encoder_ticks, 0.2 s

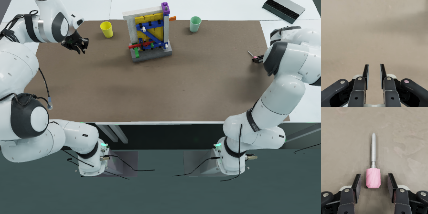R joints -17 17 -12 -125 66 146 -110, 566 -646 14, 51 25 -82, 45 -89 0, 43. L joints -14 -25 10 -134 5 116 -7, 451 425 235, 9 1 -100, 8 -100 0, 22. Camera -226 3 1034, 40 0 -92, -1 -100 0
1850,2242,1907,622,2805,3709,798,43,1885,1764,2167,526,2105,3364,1970,22

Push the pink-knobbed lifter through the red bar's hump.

1850,2234,1906,616,2803,3709,799,44,1885,1764,2167,526,2105,3364,1970,22
